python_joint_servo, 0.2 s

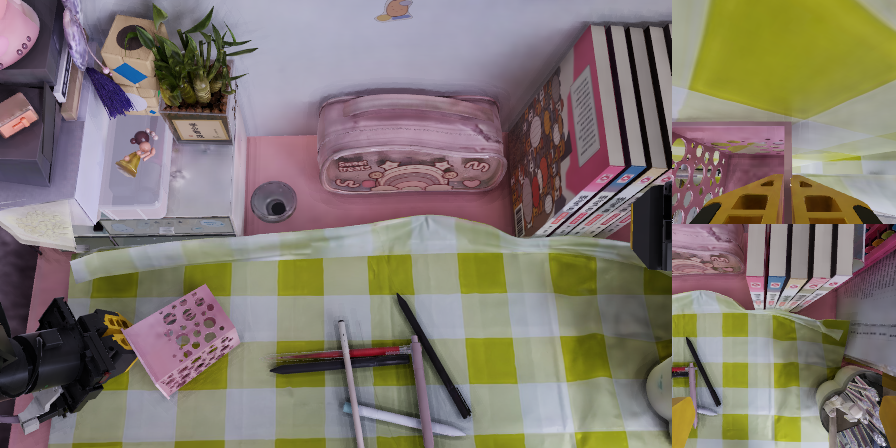R joints -12 78 97 -84 -7 -11, 274 -270 305, 44 3 -90, 1 -100 -3, 94. L joints 31 91 41 -39 42 -92, 255 256 39, 36 -57 -74, 84 55 -1, 2. Camera 61 31 813, 39 -1 -92, -2 -100 0
right.servo_j([-0.217, 1.355, 1.693, -1.472, -0.114, -0.185])
right.gripper.move(0.094)
left.servo_j([0.541, 1.594, 0.707, -0.673, 0.741, -1.610])
left.gripper.move(0.002)

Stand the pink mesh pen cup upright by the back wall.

left.servo_j([0.548, 1.585, 0.701, -0.672, 0.740, -1.610])
left.gripper.move(0.000)
